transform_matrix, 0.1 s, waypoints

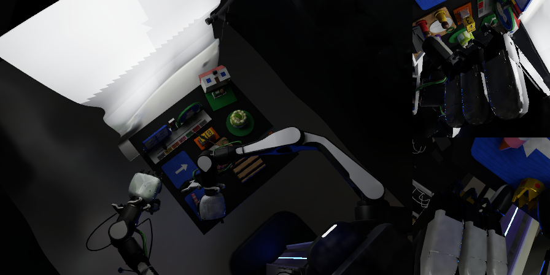R 294 146 23, -29 -31 -90, 73 -68 0, 23, tips 40 96 67, 43 47 72, 23 74 5, 38 72 -9, 49 71 -26. L 440 271 160, -48 -39 -78, 63 -78 1, 17, tips 34 -95 73, 35 -50 74, 17 -76 7, 31 -76 -4, 42 -79 -24. Camera 215 248 1392, 21 -19 -96, -68 -74 0
right matrix: 0.620 0.729 -0.290 0.294 0.659 -0.684 -0.312 0.146 -0.426 0.002 -0.905 0.023; gripper: 0.023; thumb: 0.040 0.096 0.067; index: 0.043 0.047 0.072; middle: 0.023 0.074 0.005; ring: 0.038 0.072 -0.009; little: 0.049 0.071 -0.026
left matrix: 0.613 0.626 -0.481 0.440 0.487 -0.779 -0.394 0.271 -0.622 0.007 -0.783 0.160; gripper: 0.017; thumb: 0.034 -0.095 0.073; index: 0.035 -0.050 0.074; middle: 0.017 -0.076 0.007; ring: 0.031 -0.076 -0.004; little: 0.042 -0.079 -0.024

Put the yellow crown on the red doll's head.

right matrix: 0.623 0.728 -0.288 0.318 0.662 -0.686 -0.301 0.126 -0.417 -0.003 -0.909 0.061; gripper: 0.008
left matrix: 0.612 0.627 -0.483 0.440 0.486 -0.779 -0.395 0.271 -0.624 0.007 -0.781 0.159; gripper: 0.021; thumb: 0.034 -0.094 0.073; index: 0.035 -0.051 0.074
